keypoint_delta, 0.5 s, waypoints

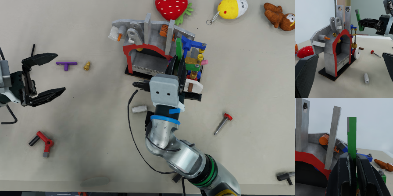R 66 458 262, 23 -12 97, 94 -24 -25, 9. L -197 482 246, 94 -12 32, 33 0 -94, 81. Camera 663, 0 93 36, 100 0 0

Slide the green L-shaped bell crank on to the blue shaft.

R503521497501456492483460496 L500500500502500496499500504
